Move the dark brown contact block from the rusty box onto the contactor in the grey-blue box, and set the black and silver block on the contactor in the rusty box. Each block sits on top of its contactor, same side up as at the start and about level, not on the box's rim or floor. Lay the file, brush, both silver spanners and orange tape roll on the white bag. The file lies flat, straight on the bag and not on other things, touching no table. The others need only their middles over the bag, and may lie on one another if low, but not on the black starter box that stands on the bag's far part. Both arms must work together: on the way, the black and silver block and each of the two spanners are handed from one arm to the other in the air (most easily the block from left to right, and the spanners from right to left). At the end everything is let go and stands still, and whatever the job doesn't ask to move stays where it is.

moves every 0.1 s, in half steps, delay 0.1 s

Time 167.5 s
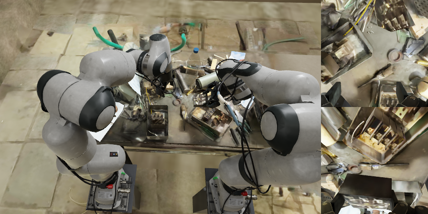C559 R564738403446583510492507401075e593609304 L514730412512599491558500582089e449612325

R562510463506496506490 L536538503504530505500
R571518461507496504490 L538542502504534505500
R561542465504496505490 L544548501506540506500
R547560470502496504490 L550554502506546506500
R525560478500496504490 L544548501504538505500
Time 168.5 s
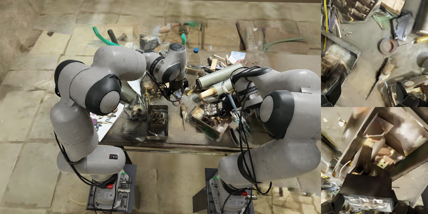C559 R579752395444582511494509401075e595610311 L526743412502600495588501547089e451617340

R499512513 L563562501506552501500
R497506512 L548550501504540500500
R497502512 L543546503504536500500
R495500511 L535540505506534501500
R495500511 L530536504506532501500
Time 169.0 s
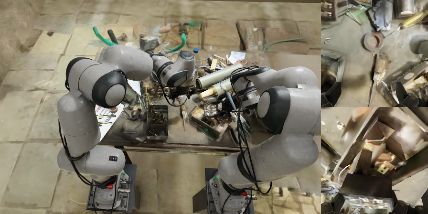C559 R580755396444582510494509401075e595610315 L534751411500600498598500521089e454622348

R497502510 L527534502504524500500
R497502510 L524532503503518499500
R497502510 L521530504503514499500
R497502510 L520528503503510499500
R497502510 L516530500502508501500
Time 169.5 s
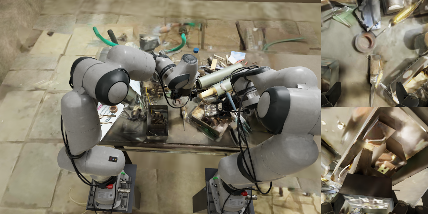C559 R579754396444582511494509401075e595610315 L537755411500600500600500510089e456625352

R498502508 L514530499502506501500
R499502506 L513528501
L513522501
L511518502
L511514502
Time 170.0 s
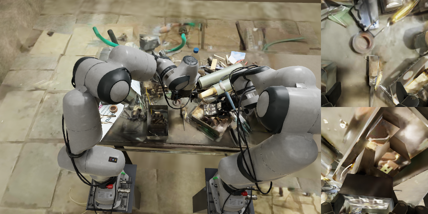C559 R579755397444582512494510401075e594610315 L538758411500600500600500508089e456626353

L511512502
L512512500
L510512499
L510512499
L510512499
L510512499
L510512499
L510512499
L508512498
L507510500
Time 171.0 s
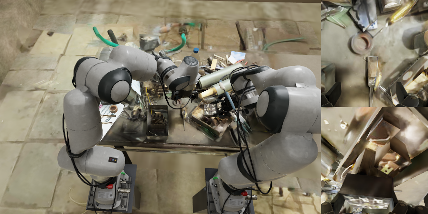C559 R579755397444582512494510401075e594610316 L539758412500600500600500506089e457626354

L504506500
hold
hold
hold
hold
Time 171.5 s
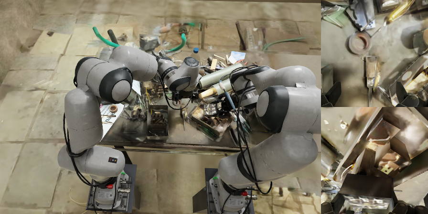C559 R579755397444582512494510401075e594610316 L539759412500600500600500506089e457627354

hold
hold
hold
hold
hold
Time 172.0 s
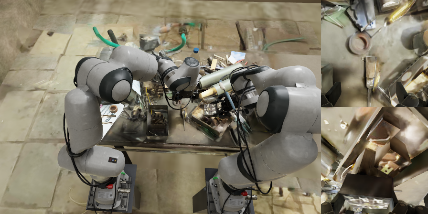C559 R579755397444582512494510401075e594610316 L539759412500600501600500507089e457627354

R499498497500500500515 L498500499500500500460
R499498497500500500515 L498500499500500500460
R499498497500500500515 L498500499500500500460
R499498497500500500509 L498500499500500500468
L498500499500500500478
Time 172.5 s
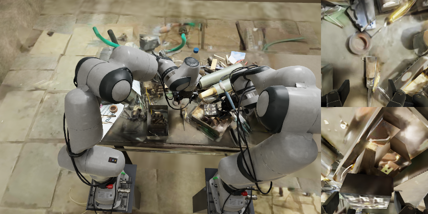C559 R579755397444582512494510401089e594610316 L539759412500600501600500507061e457627354

L498500499500500500489
hold
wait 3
R500502496
hold
hold
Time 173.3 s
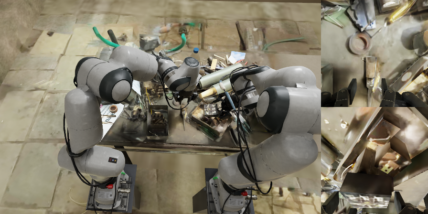C559 R579755397444582512494510401089e595610315 L539759412500600501600500507045e457627355

hold
R516478496 L499526497
R530456493 L500554496500502500500
R536428491 L499572495
R531406491 L502584492
R524398491 L504580493
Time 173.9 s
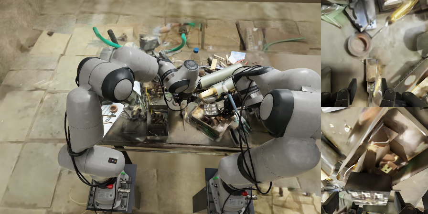C559 R583750397445583512495510401089e596610310 L539765412499600501600501506045e458629357

R510402492 L504562498
R498416492 L504544500
R494432491 L505528503
R492448490 L506516506
R495466490 L506508509
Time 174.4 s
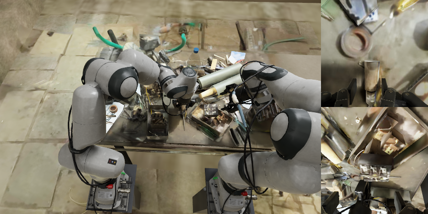C559 R584734398444582514494512401089e597609296 L538776410500600500600500506045e461634361

R496474491 L506508509
R498478492 L506508509
R498480492 L508510507
R499478495 L508510507
R499480495 L508510507
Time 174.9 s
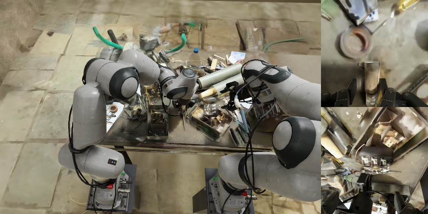C559 R583729397444581514494512401089e597609291 L538777410500600500600500506045e461635362

R500480496 L509506508
R500478496 L508504510
R502484497 L508502510
R504488498 L506502509
R504492498 L506502509
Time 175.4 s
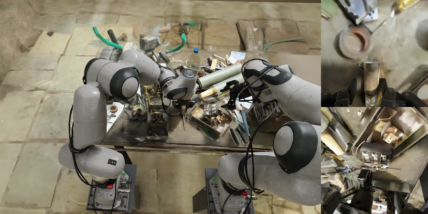C559 R582727397443581514493513401089e597610288 L538778410500600500600500506045e461635362

R504494498 L506502506
R504496498 L506502506
R504496498 L504502505
R504496498 L504502505
R504496498 L504502505
R504496498 L504502505
R504496500 L504500505
